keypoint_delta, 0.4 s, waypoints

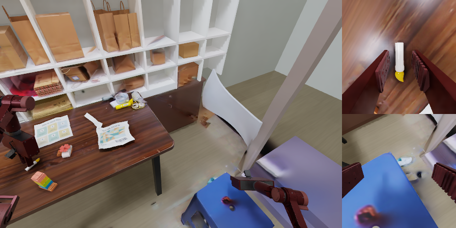R 389 846 430, -3 79 61, 100 4 -1, 92. L -641 655 405, -10 97 -23, -92 0 39, 29. Base. Camera 692, 1 66 75, 100 -1 0

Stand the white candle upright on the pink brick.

R500500500500500500500500500 L502511502503499498495499502 B500500500
